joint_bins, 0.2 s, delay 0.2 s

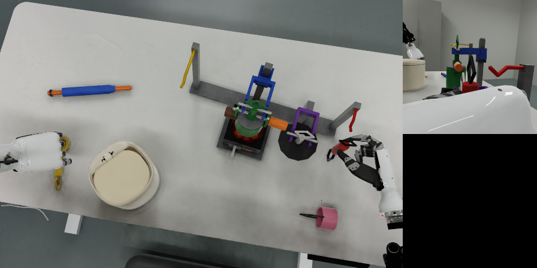R joints 1 -33 74 80 -67 6 23, 421 -292 139, 35 92 16, 93 -37 6, 21, tips -42 132 183, -42 174 195, -48 131 147, -67 136 137, -87 143 130. L joints -82 73 39 -88 130 39 -25, 293 349 55, 0 6 -100, 34 -94 -6, 45, tips 17 102 196, 16 179 199, 28 130 154, 49 134 149, 71 139 144. Camera 182 -23 967, 25 4 -97, 16 -99 0

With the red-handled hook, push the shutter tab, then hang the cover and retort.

140 131 125 116 128 132 126 0 128 128 128 128 128 128 128 128 128 128 128 128 128 128 128 128 128 128 128 128 128 128 106 128 128 128 128 128 128 128 128 128 128 128 128 128 128 128
